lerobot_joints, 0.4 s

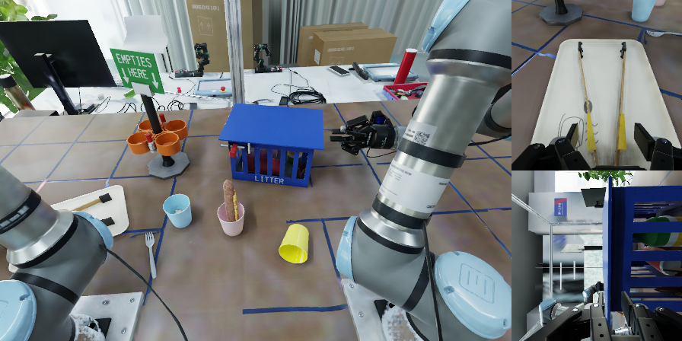R joints 51 -65 108 -44 -30 -91, 491 -295 188, 15 99 0, 0 0 -100, 26. L joints -14 -105 -121 -83 66 152, 310 617 59, 28 -64 -71, -92 -40 0, 68. Camera -144 -25 651, 73 -3 -68, -6 -100 -2
{"right_j1.pos": 51.4, "right_j2.pos": -64.5, "right_j3.pos": 108.1, "right_j4.pos": -44.0, "right_j5.pos": -29.7, "right_j6.pos": -91.3, "right_grip.pos": 31, "left_j1.pos": -13.7, "left_j2.pos": -105.1, "left_j3.pos": -120.9, "left_j4.pos": -82.8, "left_j5.pos": 65.6, "left_j6.pos": 152.0, "left_grip.pos": 81}

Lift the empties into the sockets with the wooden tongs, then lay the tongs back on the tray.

{"right_j1.pos": 51.4, "right_j2.pos": -64.5, "right_j3.pos": 108.1, "right_j4.pos": -44.0, "right_j5.pos": -29.7, "right_j6.pos": -91.3, "right_grip.pos": 31, "left_j1.pos": -13.3, "left_j2.pos": -105.0, "left_j3.pos": -121.3, "left_j4.pos": -82.7, "left_j5.pos": 65.5, "left_j6.pos": 152.0, "left_grip.pos": 81}
